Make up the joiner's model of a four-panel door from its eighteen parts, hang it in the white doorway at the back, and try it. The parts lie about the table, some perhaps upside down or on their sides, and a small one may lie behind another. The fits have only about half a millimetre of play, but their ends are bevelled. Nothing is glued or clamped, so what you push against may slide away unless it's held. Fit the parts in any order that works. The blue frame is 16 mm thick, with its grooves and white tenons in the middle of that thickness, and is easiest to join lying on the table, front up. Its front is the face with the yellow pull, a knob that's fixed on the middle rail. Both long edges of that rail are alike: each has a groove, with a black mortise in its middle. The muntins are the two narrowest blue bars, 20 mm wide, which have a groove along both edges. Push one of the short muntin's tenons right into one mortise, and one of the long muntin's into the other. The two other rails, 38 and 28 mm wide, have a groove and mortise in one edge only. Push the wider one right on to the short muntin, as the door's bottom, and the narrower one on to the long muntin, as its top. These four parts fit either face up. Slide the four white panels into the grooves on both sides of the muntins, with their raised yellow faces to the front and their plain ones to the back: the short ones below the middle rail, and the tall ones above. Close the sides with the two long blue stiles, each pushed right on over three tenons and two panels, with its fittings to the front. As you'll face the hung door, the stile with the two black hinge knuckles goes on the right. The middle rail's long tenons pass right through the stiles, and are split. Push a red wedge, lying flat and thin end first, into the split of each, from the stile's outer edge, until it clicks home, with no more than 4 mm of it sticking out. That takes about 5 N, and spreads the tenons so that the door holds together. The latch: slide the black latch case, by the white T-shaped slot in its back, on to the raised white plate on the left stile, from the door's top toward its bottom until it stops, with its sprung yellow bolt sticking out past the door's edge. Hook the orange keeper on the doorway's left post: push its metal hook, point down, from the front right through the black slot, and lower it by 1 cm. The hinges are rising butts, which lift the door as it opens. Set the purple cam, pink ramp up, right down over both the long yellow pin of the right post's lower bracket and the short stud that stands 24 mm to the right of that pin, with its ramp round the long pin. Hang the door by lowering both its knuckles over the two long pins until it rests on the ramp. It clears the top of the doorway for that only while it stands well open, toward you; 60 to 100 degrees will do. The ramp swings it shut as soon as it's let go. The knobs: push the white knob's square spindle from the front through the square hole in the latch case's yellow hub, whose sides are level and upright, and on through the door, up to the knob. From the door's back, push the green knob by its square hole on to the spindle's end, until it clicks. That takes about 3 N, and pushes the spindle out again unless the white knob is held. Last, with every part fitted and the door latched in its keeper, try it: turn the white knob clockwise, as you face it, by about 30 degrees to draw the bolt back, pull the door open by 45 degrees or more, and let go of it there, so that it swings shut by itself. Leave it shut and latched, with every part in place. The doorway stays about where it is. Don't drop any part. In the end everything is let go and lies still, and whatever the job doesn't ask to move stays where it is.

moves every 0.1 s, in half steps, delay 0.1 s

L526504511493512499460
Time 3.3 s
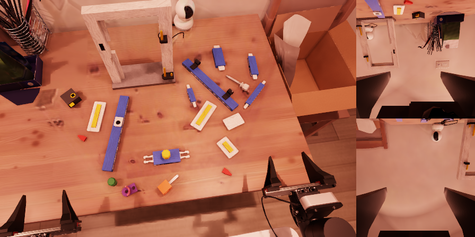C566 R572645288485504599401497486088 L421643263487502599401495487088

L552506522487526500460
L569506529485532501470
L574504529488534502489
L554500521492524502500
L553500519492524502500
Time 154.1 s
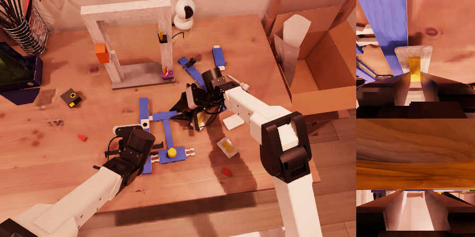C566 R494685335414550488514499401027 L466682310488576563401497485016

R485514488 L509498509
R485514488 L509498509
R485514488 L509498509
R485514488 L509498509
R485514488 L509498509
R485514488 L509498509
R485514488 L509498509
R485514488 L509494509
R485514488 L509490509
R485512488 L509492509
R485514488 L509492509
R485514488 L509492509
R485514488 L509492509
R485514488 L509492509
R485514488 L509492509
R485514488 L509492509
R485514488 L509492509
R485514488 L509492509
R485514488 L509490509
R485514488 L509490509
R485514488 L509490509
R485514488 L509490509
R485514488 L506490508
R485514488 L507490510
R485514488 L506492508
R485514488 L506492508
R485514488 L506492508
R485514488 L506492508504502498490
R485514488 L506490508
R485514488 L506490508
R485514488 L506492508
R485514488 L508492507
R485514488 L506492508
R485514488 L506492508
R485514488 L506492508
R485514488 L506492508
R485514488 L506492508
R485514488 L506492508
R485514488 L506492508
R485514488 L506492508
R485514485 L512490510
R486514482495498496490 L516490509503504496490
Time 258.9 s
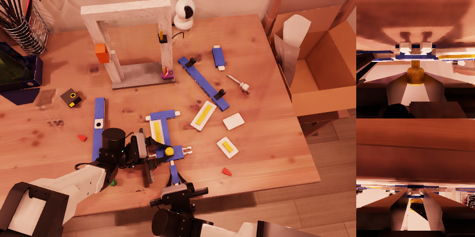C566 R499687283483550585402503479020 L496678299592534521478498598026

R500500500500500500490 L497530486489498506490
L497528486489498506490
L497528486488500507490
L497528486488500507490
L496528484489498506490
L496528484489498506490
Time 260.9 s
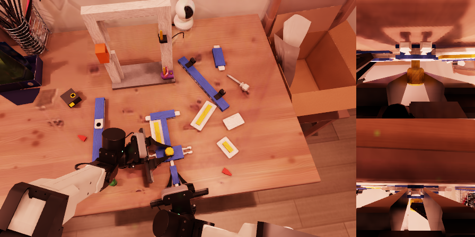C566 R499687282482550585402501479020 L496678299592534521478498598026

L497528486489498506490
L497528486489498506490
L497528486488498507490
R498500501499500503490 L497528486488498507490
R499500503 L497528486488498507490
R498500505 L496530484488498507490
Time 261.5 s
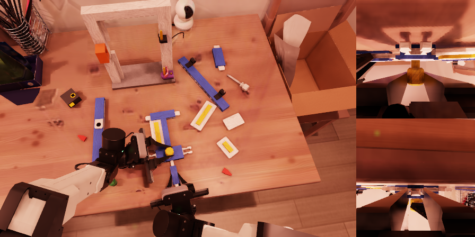C566 R499687282482550585402501479020 L496678299592534521478498598026

R497500508 L497530486488498507490
R496500509 L497530486488498507490
R496500509 L497528486488498507490
R495498512 L497528486488498507490
R495498512 L497528486488498507490
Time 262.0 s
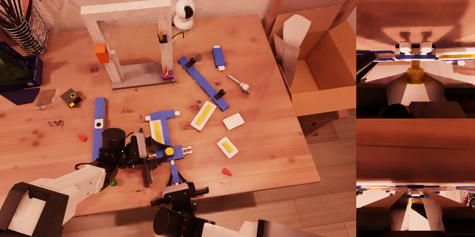C566 R499687283482550585402500479020 L496678299592534521478498598026

R491498514501500502490 L496530484488498507490
R500500500500500500490 L496530484488498507490
L497530486489500506490
L497530486488500507490
L498528483489500506490
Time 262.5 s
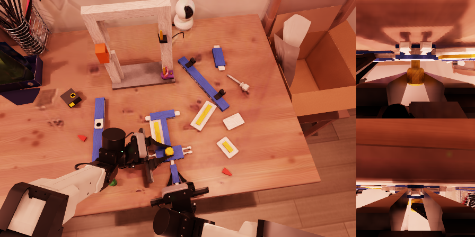C566 R499687283482550585402501478020 L496678299592534521478498598026

L496528484489498506490
L496528484489498506490
L497528486488498507490
L497528486488498507490
L496528484488498507490
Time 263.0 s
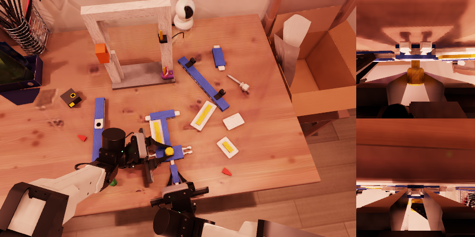C566 R499687283482550585402501478020 L496678299592534521478497598026

R497500499 L496530484488498507490
R495500498 L496530484488498507490
R493500499 L498530483488498507490
R493500499 L496530484488498507490
R493500499 L496530484488498507490
R494500501 L496530484488498507490
R494500501 L496530484487498505490
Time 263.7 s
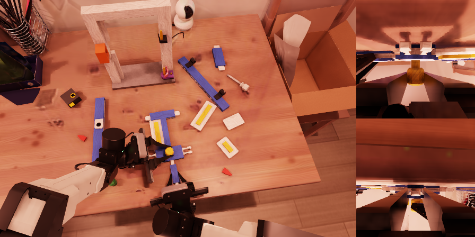C566 R499687283483550585402502479020 L496678299591534521478497598026

R494500501 L496530484488498507490
R494500501 L497530486488500507490
R494500501 L496530484488500507490
R496500500 L498528483489500506490
R495500498 L498528483489500506490
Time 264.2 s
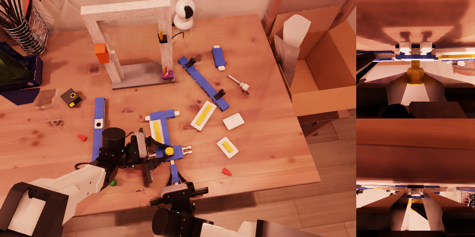C566 R499687283483550585402502479020 L496678299591534521478498598026

R493500499 L498528483489498506490
R495498498 L498528483489498506490
R497498495 L498528483488500507490
R497498495 L499528485488500507490
R498498496 L498528483488500507490
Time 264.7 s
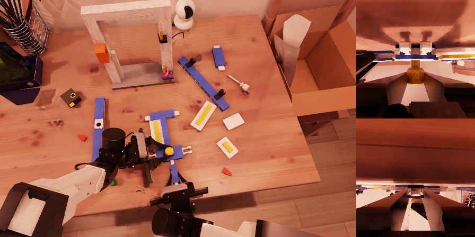C566 R499687283483550585402502480020 L496678299591535521478498598026

R498498496 L498528483489500506490
L498528483489500506490
L498528483489500506490
L498528483489500506490
L498528483489500506490
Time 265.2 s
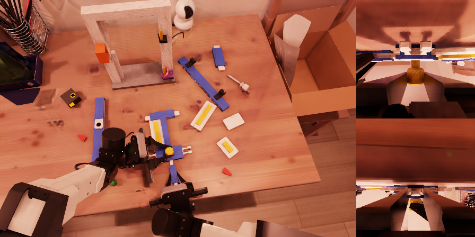C566 R498687283482550585402501479020 L496678300591535521478498598026

L498528483489500506490
L498528483489500506490
L498528483489500506490
L498528483489500506490
R502500504 L498528483489500506490
R500500504 L498528483489500506490
R501500506 L498528483489500506490
R500500509 L498528483489500506490
R498500510 L498528483489500506490
R497500511 L498528483489500506490
R496498514 L498528483489500506490
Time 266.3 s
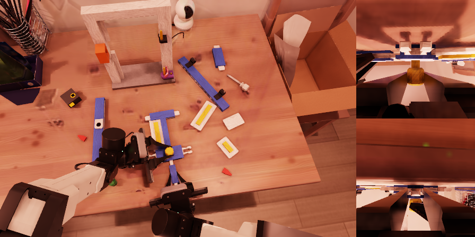C566 R498687283482550585402501479020 L496678299591535521478498598026

R496498514 L498528483489500506490
R496498514 L498528483489500506490
R495498516 L498528483489500506490
R498498517 L498528483489500506490
R498498517503502501490 L498528483489500506490
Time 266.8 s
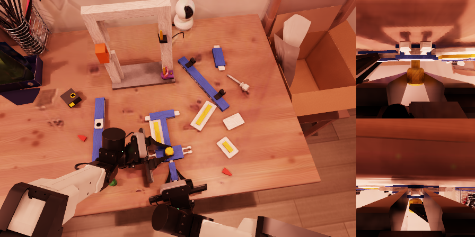C566 R498687285482551584402501478020 L496678299591535521478498598026

R498498517 L498528483489500506490
R496498518 L498528483489500506490
R497498515 L498528483489500506490
R500500500500500500490 L498528483489500506490
L498528483489500506490
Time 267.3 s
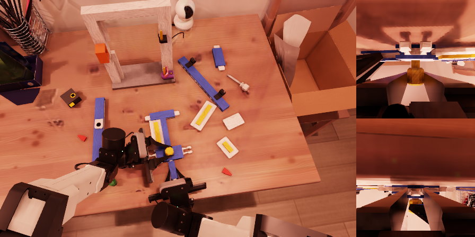C566 R497687286482550585402501478020 L496678299591535521478498598026

L498528483489500506490
L498528483489500506490
R502500504500500500514 L498528483489500506490
R501500502500500500508 L498528483489500506490
R498500501500500500506 L498528483489500506490
L498528483489500506490
L498528483489500506490
L498528483489500506490
R500476491 L498528483489500506490
R501452481 L498528483489500506490
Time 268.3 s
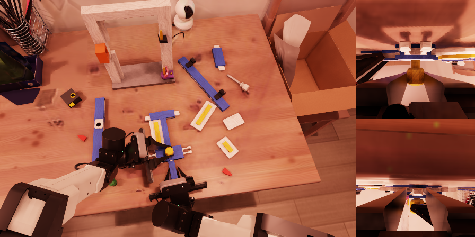C566 R498686287483550585402501479027 L496678299591535521478498598026

R520426494497502499500 L498528483489500506490
R541420513495506498500 L498528483489500506490
R561418529492506497500 L498528483489500506490
R573426536489506497500 L498528483489500506490
R573436545487504498527 L498528483489500506490
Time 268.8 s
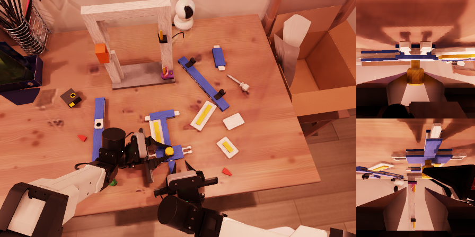C566 R505667289485552584402500482027 L496678299591535521478498598026

R573448552486504496527 L498528483489500506490
R544472563489500497516 L498528483489500506490
R518490569493500499500 L498528483489500506490
R504502572494498501500 L498528483489500506490
R498498548 L498528483489500506490
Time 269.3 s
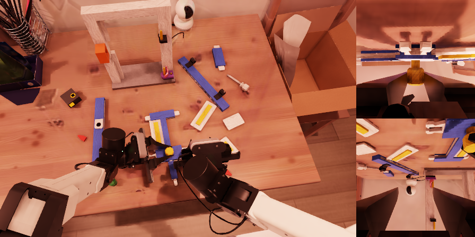C566 R518659304490558581401500488053 L496678299591535521478498598026

R503496548 L498528483489500506490
R508496559 L498528483489500506490
R514496574500500504500 L498528483489500506490
R506496549 L498528483489500506490
R507496548 L498528483489500506490
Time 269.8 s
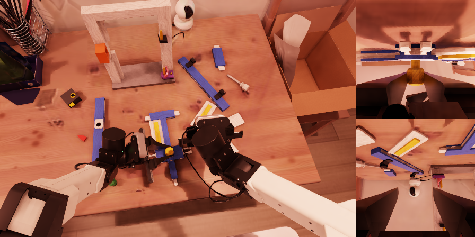C566 R521659318490559580401499489053 L496678299591535521478498598026

R516494560503496501500 L498528483489500506490
R525494573 L498528483489500506490
R514496547 L498528483489500506490
R514494544504496503500 L498528483489500506490
R523494556 L498528483489500506490
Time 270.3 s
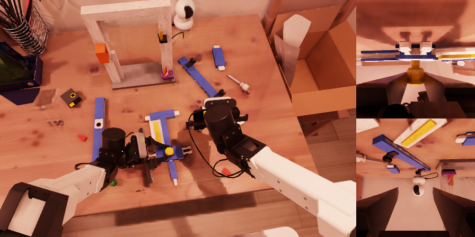C566 R526659330490559580401499488053 L496678299591535521478498598026

R535494570506500503500 L498528483489500506490
R520494546 L498528483489500506490
R520494542 L498528483489500506490
R530492552505496502500 L498528483489500506490
R542494564507498501500 L498528483489500506490
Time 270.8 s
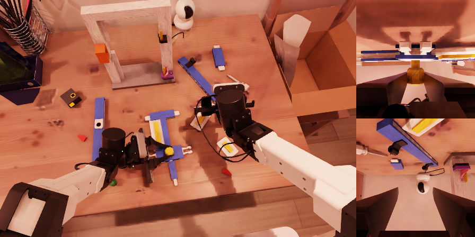C566 R533658342489557582401498489053 L496678299591535521478498598026

R525496543 L498528483489500506490
R523494540504496500500 L498528483489500506490
R534492548507496501500 L498528483489500506490
R550494557507498501500 L498528483489500506490
R532494540506498499500 L498528483489500506490
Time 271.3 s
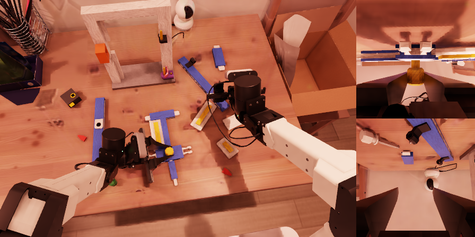C566 R543658353491554584401499489053 L496678299591535521478498598026

R515502546504496500500 L498528483489500506490
R505508561504494500500 L498528483489500506490
R510514570504496500500 L498528483489500506490
R502522569 L498528483489500506490
R489528569 L498528483489500506490
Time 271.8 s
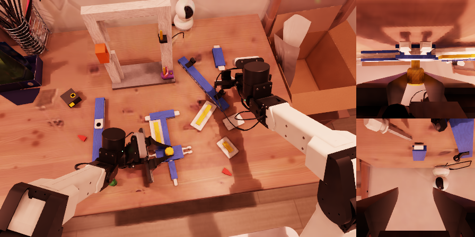C566 R549660366491552585401501490053 L496678299591535521478498598026

R479536568 L498528483489500506490
R485524544 L498528483489500506490
R487530541 L498528483489500506490
R486536550 L498528483489500506490
R486546550 L498528483489500506490
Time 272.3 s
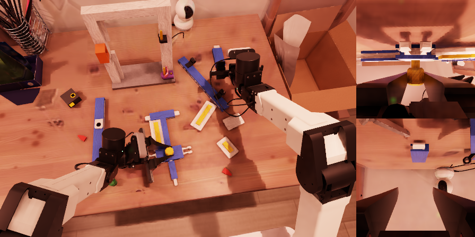C566 R546667380491551586401501490053 L496678299591535521478498598026

R487544541 L498528483489500506490
R490534532 L498528483489500506490
R493530526 L498528483489500506490
R495528521 L498528483489500506490
R494520514 L498528483489500506490
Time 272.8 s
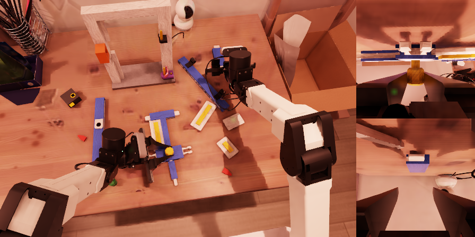C566 R545675388492551585401501490053 L496678299591535521478498598026

R495518512 L498528483489500506490
R496518509 L498528483489500506490
R496520509 L498528483489500506490
R496520509 L498528483489500506490
R496516509 L498528483489500506490
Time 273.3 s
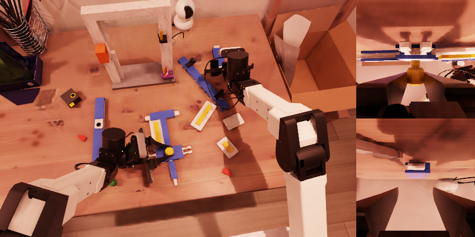C566 R544679390492552585401501490053 L496678299591535521478498598026

R496516509 L498528483489500506490
R497510506 L498528483489500506490
R496506505 L498528483489500506490
R496502505 L498528483489500506490
R497504504 L498528483489500506490
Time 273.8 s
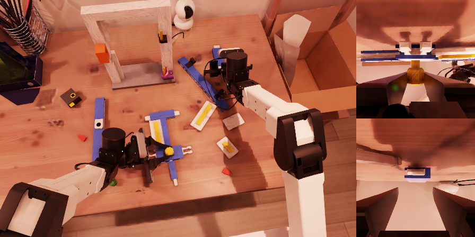C566 R544681390492552585401501490053 L496678299591535521478498598026

R496504502 L498528483489500506490
R496506502 L498528483489500506490
R498504501 L498528483489500506490
R499502503 L498528483489500506490
L498528483489500506490
